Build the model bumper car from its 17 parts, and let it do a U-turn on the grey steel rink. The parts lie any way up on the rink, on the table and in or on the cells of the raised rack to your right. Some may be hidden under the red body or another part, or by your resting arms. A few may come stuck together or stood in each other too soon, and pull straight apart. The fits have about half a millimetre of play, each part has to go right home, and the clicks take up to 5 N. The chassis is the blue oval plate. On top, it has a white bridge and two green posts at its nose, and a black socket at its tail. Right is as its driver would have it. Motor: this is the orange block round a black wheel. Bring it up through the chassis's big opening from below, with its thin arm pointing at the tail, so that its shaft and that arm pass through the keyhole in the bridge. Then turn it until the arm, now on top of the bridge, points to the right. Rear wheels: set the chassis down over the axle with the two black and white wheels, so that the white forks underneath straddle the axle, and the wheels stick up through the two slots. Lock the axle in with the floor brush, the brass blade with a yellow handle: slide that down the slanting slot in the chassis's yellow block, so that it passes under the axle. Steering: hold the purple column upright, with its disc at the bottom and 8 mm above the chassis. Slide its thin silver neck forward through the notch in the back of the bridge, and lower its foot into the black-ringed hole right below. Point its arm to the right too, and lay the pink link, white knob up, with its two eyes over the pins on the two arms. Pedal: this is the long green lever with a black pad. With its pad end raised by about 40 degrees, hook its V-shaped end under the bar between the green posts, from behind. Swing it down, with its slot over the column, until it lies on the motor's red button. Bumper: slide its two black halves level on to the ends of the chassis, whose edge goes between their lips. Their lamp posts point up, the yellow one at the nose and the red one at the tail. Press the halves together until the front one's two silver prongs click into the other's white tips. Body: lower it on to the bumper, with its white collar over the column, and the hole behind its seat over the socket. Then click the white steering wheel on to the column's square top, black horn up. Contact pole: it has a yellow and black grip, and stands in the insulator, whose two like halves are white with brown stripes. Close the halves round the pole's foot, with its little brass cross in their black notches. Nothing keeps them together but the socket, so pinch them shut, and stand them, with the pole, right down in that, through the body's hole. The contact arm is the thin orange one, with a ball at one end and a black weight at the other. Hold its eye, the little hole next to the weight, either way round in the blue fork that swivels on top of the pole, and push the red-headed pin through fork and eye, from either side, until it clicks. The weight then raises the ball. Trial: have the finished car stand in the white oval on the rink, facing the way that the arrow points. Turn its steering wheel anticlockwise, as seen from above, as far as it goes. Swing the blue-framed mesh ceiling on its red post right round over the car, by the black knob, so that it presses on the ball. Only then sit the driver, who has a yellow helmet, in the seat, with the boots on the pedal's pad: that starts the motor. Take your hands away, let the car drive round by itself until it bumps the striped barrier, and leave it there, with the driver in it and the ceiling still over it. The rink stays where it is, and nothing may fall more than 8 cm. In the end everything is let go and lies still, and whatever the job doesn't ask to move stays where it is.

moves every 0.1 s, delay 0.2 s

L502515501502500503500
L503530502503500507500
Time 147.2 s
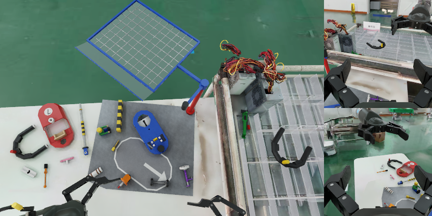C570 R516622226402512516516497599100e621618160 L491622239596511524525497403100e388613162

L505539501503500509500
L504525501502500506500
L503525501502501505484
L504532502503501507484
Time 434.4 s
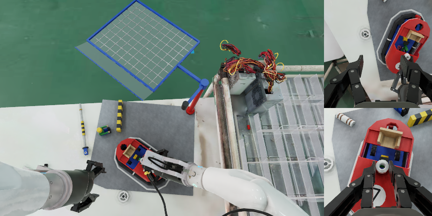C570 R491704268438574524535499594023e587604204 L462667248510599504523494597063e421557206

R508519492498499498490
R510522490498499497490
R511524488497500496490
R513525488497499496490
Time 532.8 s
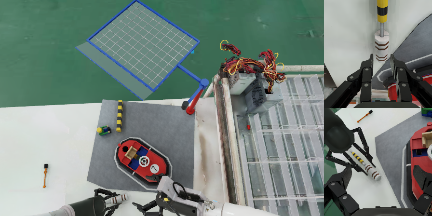C570 R488699245416550522542533584098e604622182 L467726232548587514474499597029e393608178

R509496536500506501500 L488482498
R505495524500504501500 L492488499
R504495522500503501500 L486497496500499500516
R507495529500504501500 L480502494500499500516
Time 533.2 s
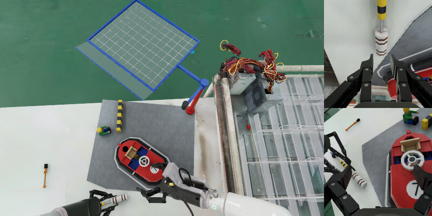C570 R491698256417549528548534581098e601623185 L464720232548587514474499597029e391605176

R509494536501506501500 L474504493499498500511
R504495523501504501500 L482502495
R503497518500503500500 L492504498
R504496518500503500500 L498505499
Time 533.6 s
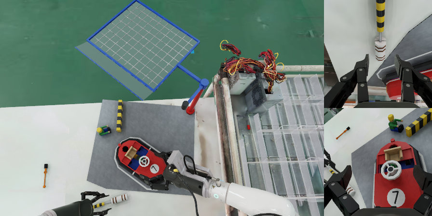C570 R495697267419548533552534578098e597622188 L457721230548586514473499596044e389604173

R504496518 L501505499
R503498514500502501500 L501504500
R502496512 L501503501
R501497509 L500503501e501507497
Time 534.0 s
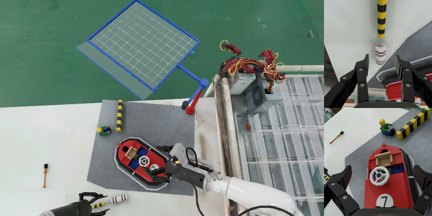C570 R496696273420548536555535576098e594622190 L457722229548587514473499596044e389605172

R501497509501501500500 L501502500e501507496
R501497508501502500500e498501500 L499504498
R502498509 L500503498
R505501508500502500500 L500503499
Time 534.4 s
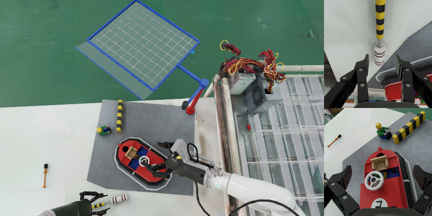C570 R496695276420547537556535575098e592622191 L457723230548586515473499596044e390607172

R502500505 L500502500
R500498502
hold
hold
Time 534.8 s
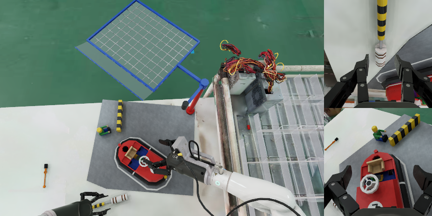C570 R498696278421547539557535574098e592622192 L457724229548586514473499596044e390608172

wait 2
L503508501500499501491
L508516502500498502491
L511519500500500501494
L511517500
L506511501
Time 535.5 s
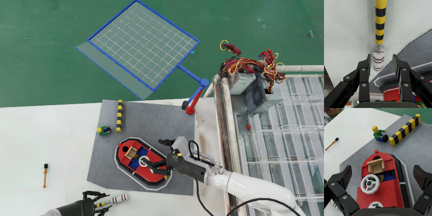C570 R498695278421547539557535574098e592622192 L460728230547587515472499596036e391610173

L504506500
L502505500
L502505499
L501503499500500500464
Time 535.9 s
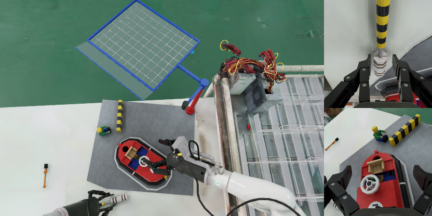C570 R498695278421547539557535574098e592622192 L461732231547587515471499596036e394612174

L500502499500500501464
L499501499500500501476
L499502499500500500479
L499501498500500500479
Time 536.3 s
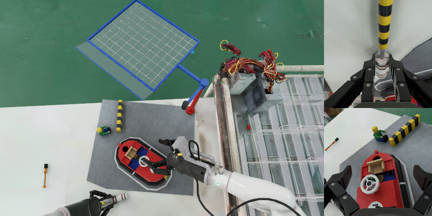C570 R498695278421547539557535574098e592622192 L462732231546587515471498596022e394613174

L499501498500500500479
L499496498
L498491498
L499480499
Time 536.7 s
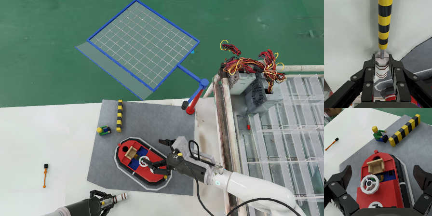C570 R498695278421547539557535574098e592622192 L462732231547587516471498596022e393612174

L499473501
L499482501e496494497
L498495499e499501497
L499501496
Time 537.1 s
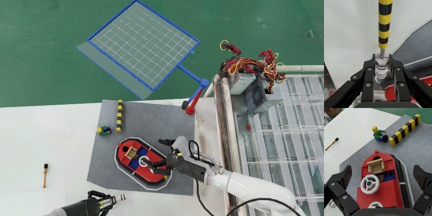C570 R498695278421547539557535574098e592622192 L462723232547587516471498596022e391609174

L500500498
hold
hold
R487504502 L501496501497493497490
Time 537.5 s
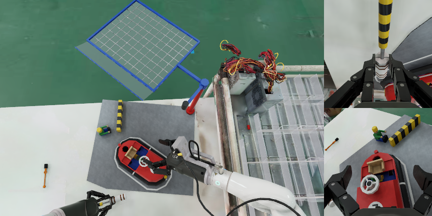C570 R498695278421547539557535574098e591623192 L462724231547587516471498596022e391609173

R475507504 L501493504494486494490
R478505500 L500492506493483494490
R491503497 L500492507493483494490
R500504498 L501492507494483494490
R500504498 L500492508493482494490
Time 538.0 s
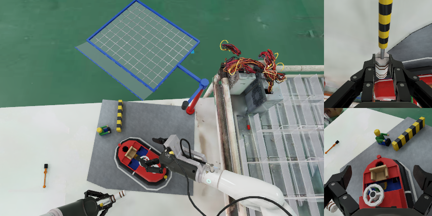C570 R491696280420546539557535574098e587623193 L463721233550585518452510587022e390608172

R500504498 L501492507493483494490
R498502497 L502491509494483493490
R497501496 L502492509494484493490
R498501496 L502492509493484493490
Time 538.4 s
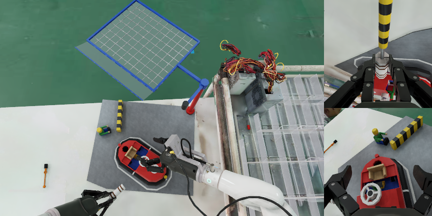C570 R492697280421547540558535574098e587623193 L463718237552582522433523570022e389608170

R499501497 L502491511493483493490
R500502498 L500492511494483493490
R499502498 L501492511494484492490
R499502498 L502492510493484492490
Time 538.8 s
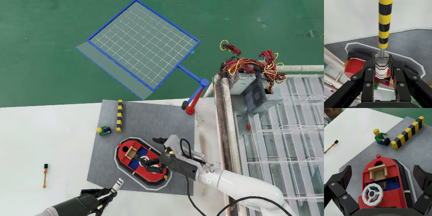C570 R492696280421546539557535574098e587623193 L464715241554580527421537549022e388608169

R499502498 L501491512493483492490
R499502498 L502492512494484492490
R499502498 L502492511493484491490
R499501497 L503492512493484491490
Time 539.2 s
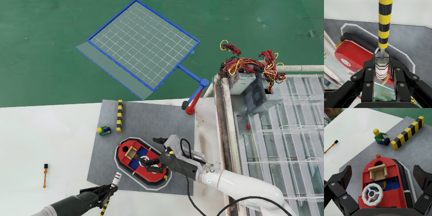C570 R492697280421547539557535574098e587623193 L464712245556576532417550525022e388608167

R499501497 L501492513493483491490
R500502498 L501493512493484491490
R501503499 L502493511493485491490
R499502498 L502493512493485491490
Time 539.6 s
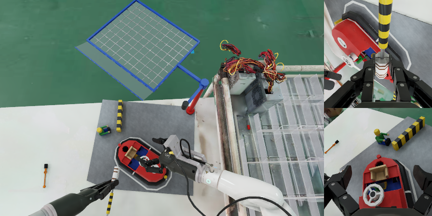C570 R492696280421546539557535574098e587623193 L466709250558573537422562500022e387608166

R498501498 L502493512493485491490
R498501497 L503493511493485490490
R499501498 L502494512493485490490e501506496
R499501498 L502494512493485490490
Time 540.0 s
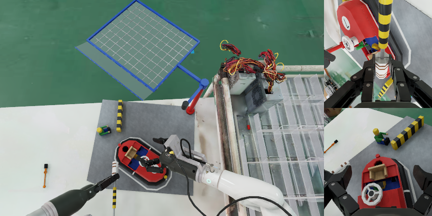C570 R492697280421547539557535574098e587623193 L466706255558569543433571476022e387608166

L503493513493486490490
R499501498 L504493512493486489490
L504494512493486489490
L503495512493485489490
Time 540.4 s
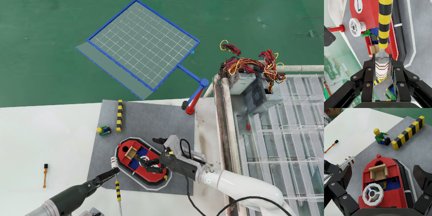C570 R491697280421546539557535574098e587623193 L467703260559566548452575456022e388610165

L504495512493486489490
L505495510492487488490
L504495511492486488490
L502496512493486488490
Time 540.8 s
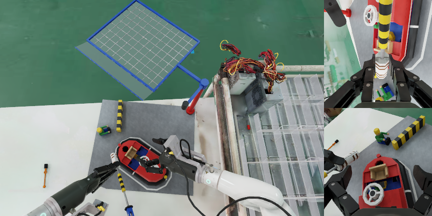C570 R491697280421547539557535574098e587624193 L468701265559562553475575439022e388611165

L504496511493487488490
L503496511492486488490
L502496512492486488490
L504495511493487488490
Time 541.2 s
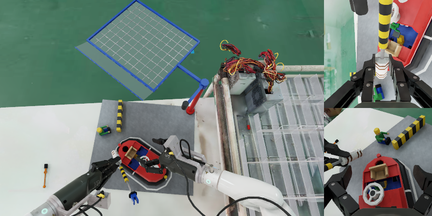C570 R491697279421547539557535574098e587624193 L469700270557559558501570428022e389612165

L504497510493487488490
L504498509493488487490
L504498509492488487490
L502498510492487487490
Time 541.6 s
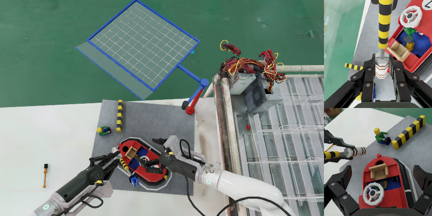C570 R491697279421547539557535574098e587624193 L470699274556555562526559424022e390614166

L503497510493488487490
L504498508492488486490
L502499508492487487490
L501499508492487487490
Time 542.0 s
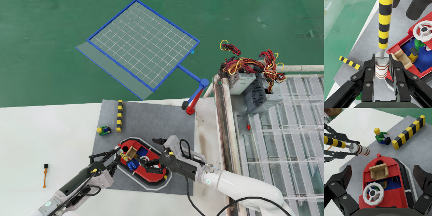C570 R491697279421547539557535574098e587624193 L471698278555552566550543424022e392616166

L504499506492488486490
L503500506492489486490
L503501507492488486490
L502501507492488487490
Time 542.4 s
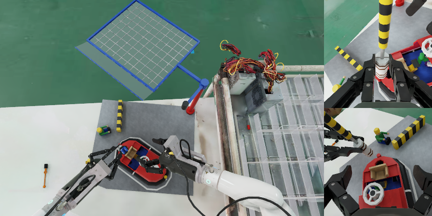C570 R491697279421547539557535574098e587624193 L471698281552550569569523431022e393618167

L502503504493490488490
L503505503494492490490
L501508502497495494490
L501508501
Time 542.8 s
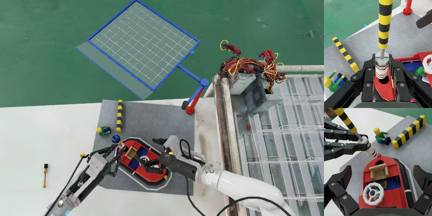C570 R491697279421547539557535574098e587624193 L472699283550549571581503441022e395621166

L501508499
L502506499
L501504500
L501502499
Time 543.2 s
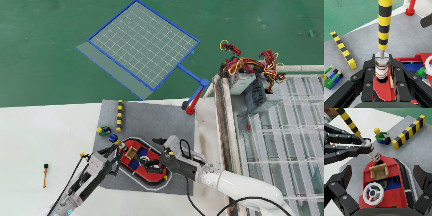C570 R491697279421547539557535574098e587624193 L472702283550548572582502443022e397624166

hold
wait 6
L501503500499500500490
L501506500
L500507501
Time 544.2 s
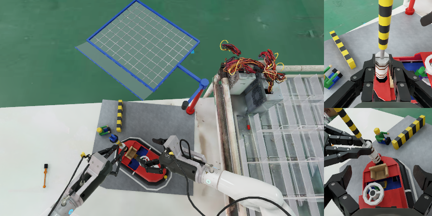C570 R491697279421547539557535574098e587624193 L472703283550549572582501442022e398625165

L501507500
L502507499499500499490
L502507499
L501503500
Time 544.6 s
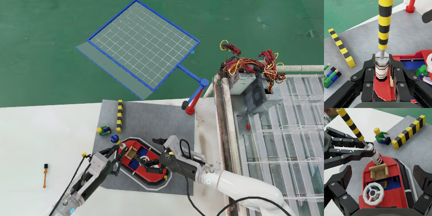C570 R491697279421547539557535574098e587624193 L472705283550549571582501442022e399626166

L501501500
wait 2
L500503500
L500505500
L500506500
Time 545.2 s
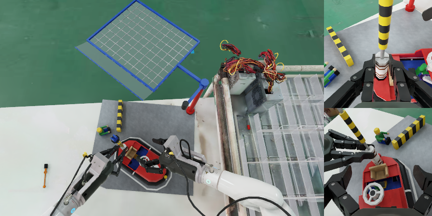C570 R491697279421547539557535574098e587624193 L473706283550549571582500442022e399627166

L500505500
L500505500
L500506500
L500508500
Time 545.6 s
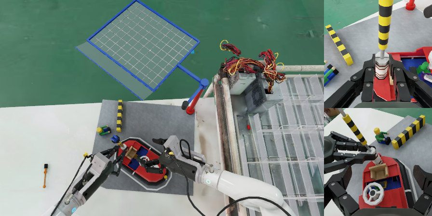C570 R491697279421547539557535574098e587624193 L472708283550549571582500443022e401628165

L500508500
L499509498
L500510497
L499509499
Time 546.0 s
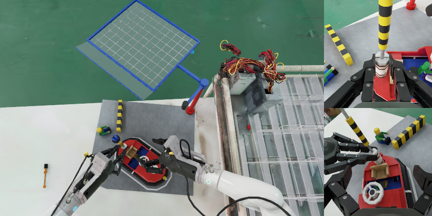C570 R491697279421547539557535574098e587624193 L473710283550549571582500442022e402630165

L499509499
L499508498
L499506497
L499505497
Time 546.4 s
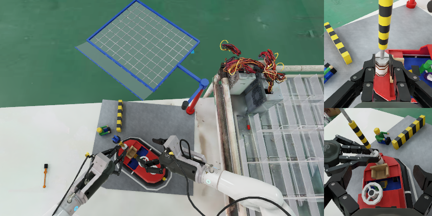C570 R491697279421547539557535574098e587624193 L473712284550548572582500442022e404631165

L499505497
L499505498
L499505498
L499505498
L499504498
L499504497
L499504498
L499504498
L498504498
L498503498
L498503498
L499503498
L499503498
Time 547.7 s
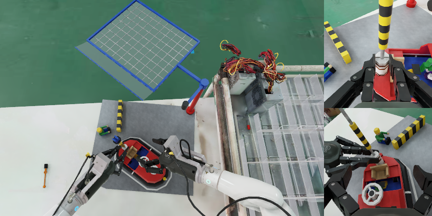C570 R491697279421547539557535574098e587624193 L473713283550549571582500442022e404632165

L499503498
L499503498
L499503498
L498503498
L498502499
L499502499
L499502499
L499501499
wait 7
L500499501500501500514
L500499501500501500506
hold
hold
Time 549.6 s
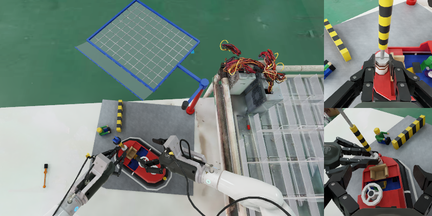C570 R491697279421547539557535574098e587624193 L473713283551549571581500442028e404632165

hold
hold
L496496496
L493493491
L494495492
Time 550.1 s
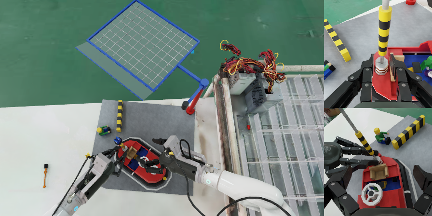C570 R491697279421547539557535574098e587624193 L472713282551549571581500441027e403631165

L494496494
L495494494
L494495494
L495495495
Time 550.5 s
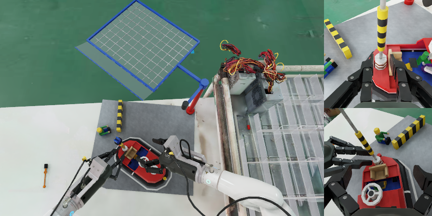C570 R491697279421547539557535574098e587624193 L470711279551549570581500441027e400629162

L496496495
L496496495
L496496495
L496496496
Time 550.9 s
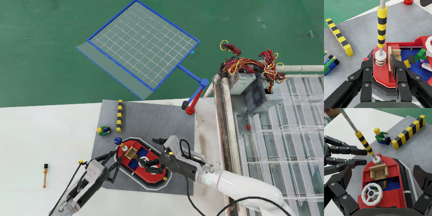C570 R491697279421547539557535574098e587624193 L469709277551549570581500441027e398628160

L497498499
L499499500
hold
hold
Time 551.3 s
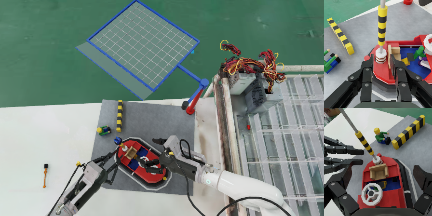C570 R491697279421547539557535574098e587624193 L468708276551549571581500441027e395625159

L501482486496505497500
L502465472492512494500
L497452474491514497504
L497450478489513499500
L501445483490513502506
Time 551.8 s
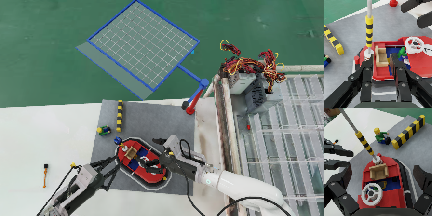C570 R491697279421547539557535574098e587624193 L468697267562553558573488433028e389611164

L500444488490511504500
L500445493491508507505
L500446497491506510500
L500449506492503513505
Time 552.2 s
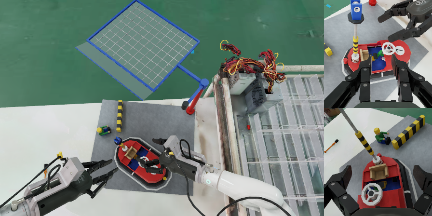C570 R491697279421547539557535574098e587624193 L469675262566563540565478427034e386586174

L502452512493500516500
L502466517495497518500
L502478520497494518500e534456530
L500495520499494515500e532470525
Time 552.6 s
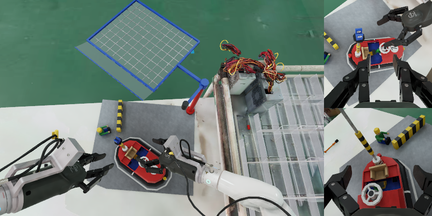C570 R491697279421547539557535574098e587624193 L469656266551579533571482432038e393564184

L501503520501496512500
L499507516500495509500
L501504512501497507500
L501505509501498504500
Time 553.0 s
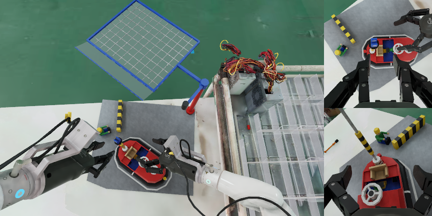C570 R491697279421547539557535574098e587624193 L468656274534587536580494440038e404553193

L502506506
L502507505500500502500
L501507505
L502506505501499502500
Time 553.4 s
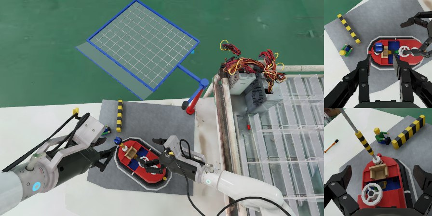C570 R491697279421547539557535574098e587624193 L469658277529588537581498442038e409551196

L501506505
L503505503
L502502502
hold
